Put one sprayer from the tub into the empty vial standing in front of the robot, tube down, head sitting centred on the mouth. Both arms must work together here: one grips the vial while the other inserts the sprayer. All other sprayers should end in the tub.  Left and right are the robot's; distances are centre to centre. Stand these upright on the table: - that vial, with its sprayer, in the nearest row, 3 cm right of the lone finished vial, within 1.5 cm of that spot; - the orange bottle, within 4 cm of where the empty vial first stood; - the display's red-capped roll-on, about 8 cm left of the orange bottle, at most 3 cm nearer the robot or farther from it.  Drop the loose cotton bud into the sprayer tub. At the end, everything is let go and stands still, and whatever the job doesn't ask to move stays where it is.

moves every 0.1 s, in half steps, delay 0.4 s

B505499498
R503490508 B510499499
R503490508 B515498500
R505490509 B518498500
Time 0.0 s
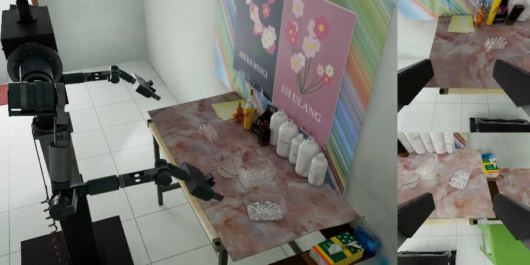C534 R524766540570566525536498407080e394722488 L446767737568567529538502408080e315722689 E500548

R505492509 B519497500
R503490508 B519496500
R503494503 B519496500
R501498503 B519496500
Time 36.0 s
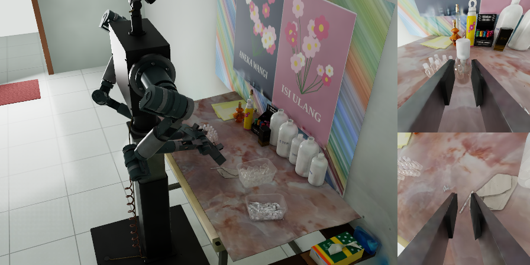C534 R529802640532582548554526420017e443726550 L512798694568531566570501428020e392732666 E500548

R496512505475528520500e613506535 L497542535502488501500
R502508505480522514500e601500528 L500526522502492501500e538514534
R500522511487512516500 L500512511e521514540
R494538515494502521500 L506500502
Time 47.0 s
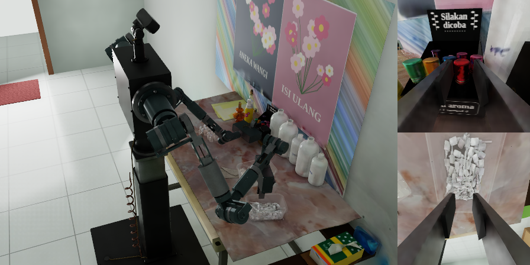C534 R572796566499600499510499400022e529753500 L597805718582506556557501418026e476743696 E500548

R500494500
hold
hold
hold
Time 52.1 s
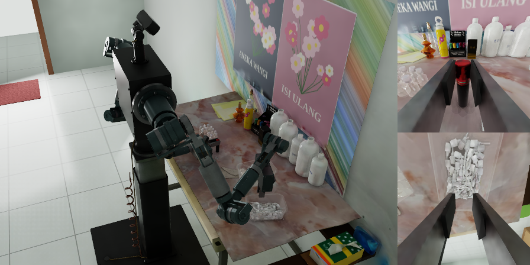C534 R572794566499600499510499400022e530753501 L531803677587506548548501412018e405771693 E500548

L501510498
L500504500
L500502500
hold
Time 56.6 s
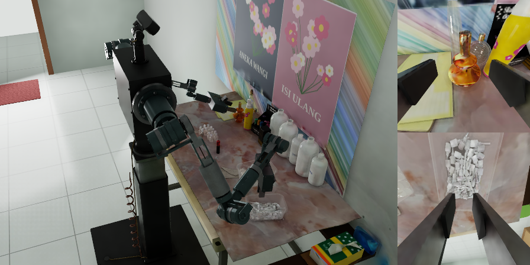C534 R572794566499600499510499400022e530753501 L557797754587543525527501404069e414749761 E500548

L524510505
L512506502500500500494
L504502501500500500494
L500500500500500500488
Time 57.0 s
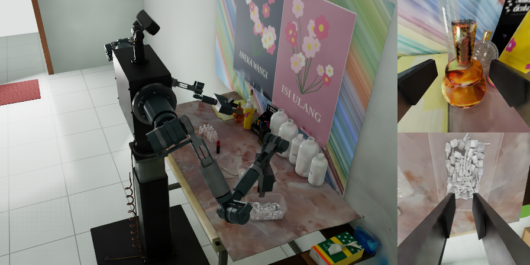C534 R572794566499600499510499400022e530753501 L566801756587543525527501404069e423748761 E500548

L500500500500500500488
L500500500500500500488
L500502500500500500488
L500502500500500500488
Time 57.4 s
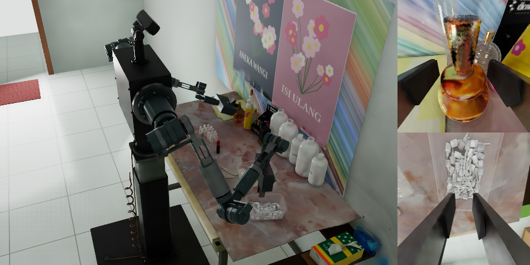C534 R572794566499600499510499400022e530753501 L569802756587543525527501404064e426748760 E500548

L500500500500500500494
L500500500498500499494
L498490499500500500494
L498478499500500500504
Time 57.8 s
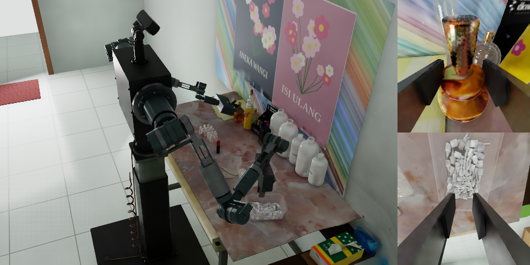C534 R572794566499600499510499400022e530753501 L569802756587543524527501404048e426748760 E500548

L496462499e506468534
L496450500e508458542
L498458499
L498472499
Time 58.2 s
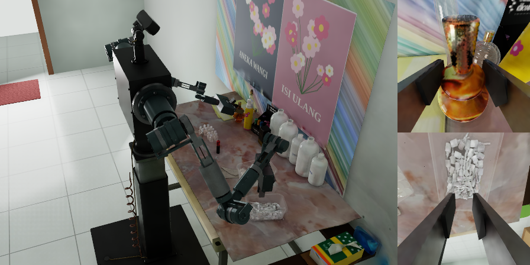C534 R572794566499600499510499400022e530753501 L568801756587543524527500404048e426747761 E500548

L498486499
Le505490508
Le506492507
hold
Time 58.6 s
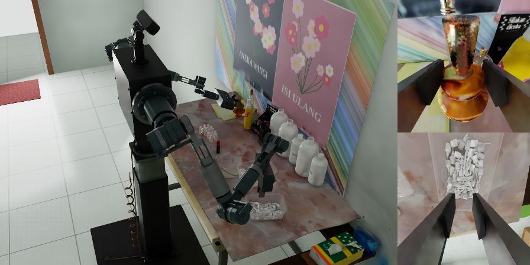C534 R572794566499600499510499400022e530753501 L567792756587543524527500404048e426741767 E500548

hold
hold
hold
hold
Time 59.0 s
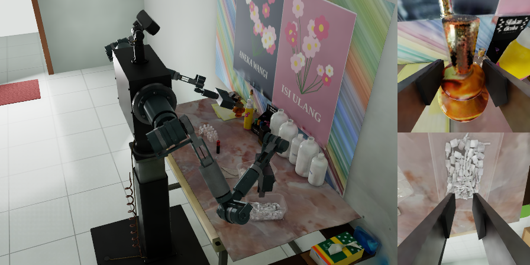C534 R572794566499600499510499400022e530753501 L567791756587543524526500404048e427740769 E500548

L491492490
L481484482
L464470465
L452458452
L448460429e489488513
L447462409e497498503
L461476390500506500500
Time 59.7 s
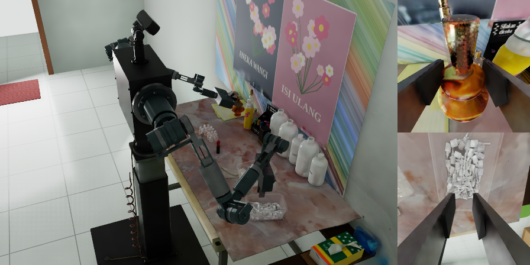C534 R572794566499600499510499400022e530753501 L564788753587543524527500404048e425739769 E500548

L475494381500510500500
L480502381500508500500
L480502379498508499500
L480504374498508499500
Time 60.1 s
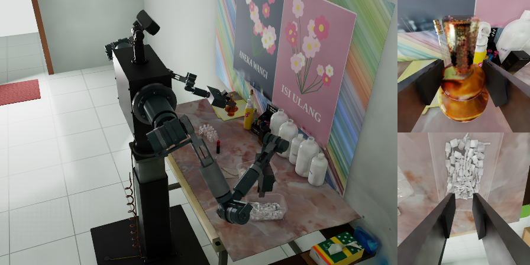C534 R572794566499600499510499400022e530753501 L554779737587543524527501404048e423740770 E500548

L481502377498508499500e496572406
L481502377497508501500e487572394
L479506376497506501500
L479504376498506499500
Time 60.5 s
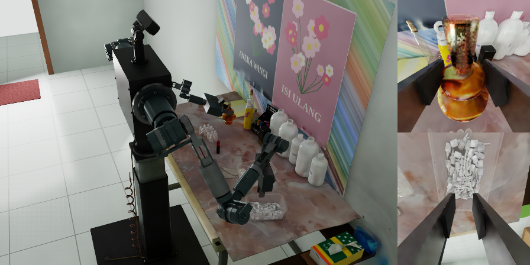C534 R572794566499600499510499400022e530753501 L550778715588543520522501402048e425749761 E500548

L479502376497508501500e481546388
L480514379497510501500e466542382
L480526385497506501500
L486562424
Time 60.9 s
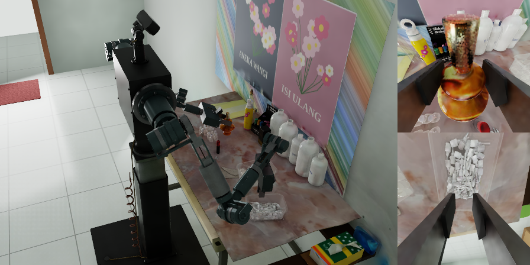C534 R572794566499600499510499400022e530753501 L545779686590542515516501401048e425763738 E500548

L494594461e446512445
L496588488e438510448
L493574497
L497544501
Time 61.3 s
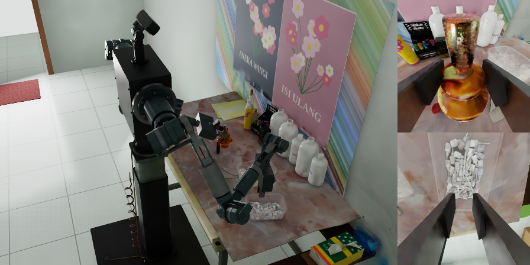C534 R572794566499600499510499400022e530753501 L542783662590542510511500401048e420770718 E500548

L498524499e467502468
L500516500e462502460
L496518500
L497514501
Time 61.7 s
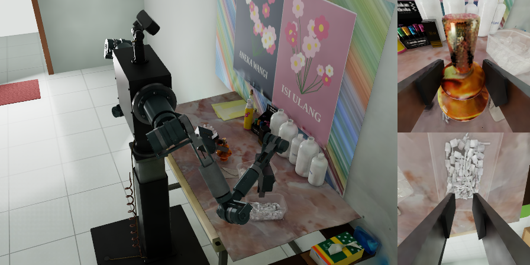C534 R572794566499600499510499400022e530753501 L541799658590543510510501401048e412771709 E500548

L500512500
L500506500e482500480
Le482500480
L497504501
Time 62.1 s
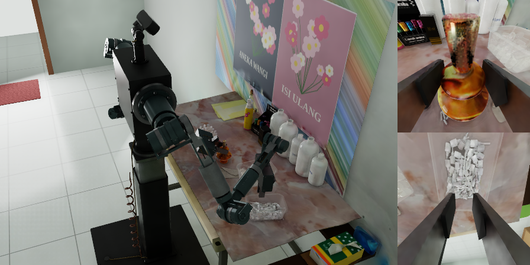C534 R572794566499600499510499400022e530753501 L541802658590542510510500401048e408772705 E500548

hold
hold
hold
hold
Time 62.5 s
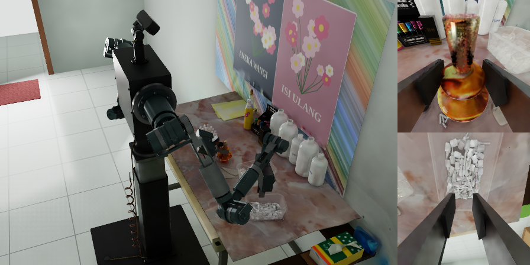C534 R572794566499600499510499400022e530753501 L541802658590542509510500401048e406772702 E500548

L500502500500500500518
L500502500500500500518
L500500500500500500505
hold
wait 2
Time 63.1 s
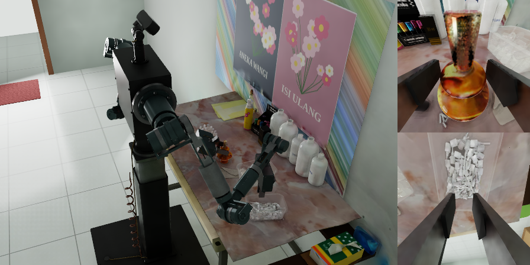C534 R572794566499600499510499400022e530753501 L541802658590542510510500401063e406772702 E500548

L490494498
L482488497
L467478496
L455468495e443494480
L451468494e435490473
L451472494
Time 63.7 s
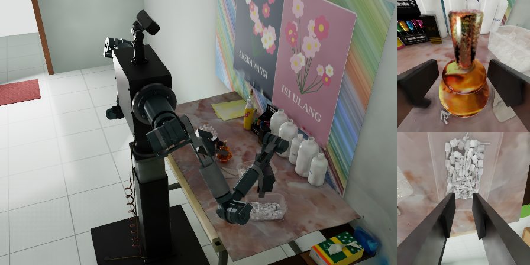C534 R572794566499600499510499400022e530753501 L540802659590542510511500401065e404771702 E500548

L464478495
L476486495
L490494498e477494482
Le483496483
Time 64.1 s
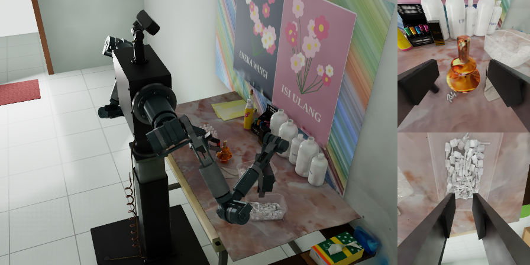C534 R572794566499600499510499400022e530753501 L531795658590542510511500401065e395770699 E500548

hold
hold
hold
hold
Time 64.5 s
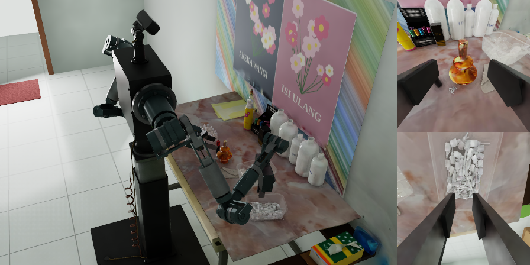C534 R572794566499600499510499400022e530753501 L526792657590542509510500401065e390769698 E500548

hold
hold
hold
hold
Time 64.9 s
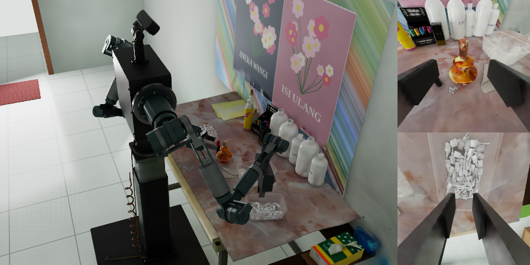C534 R572794566499600499510499400022e530753501 L526793657590542510511500401065e389769697 E500548

hold
hold
hold
hold
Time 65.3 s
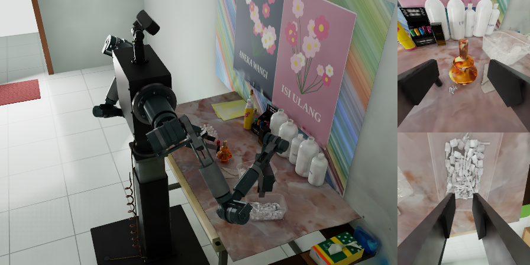C534 R572794566499600499510499400022e530753501 L526792657590542510511500401065e389769697 E500548

hold
hold
hold
hold
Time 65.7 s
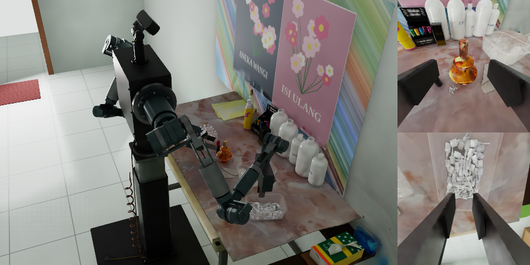C534 R572794566499600499510499400022e530753501 L526792657590542510511500401065e389769697 E500548

done
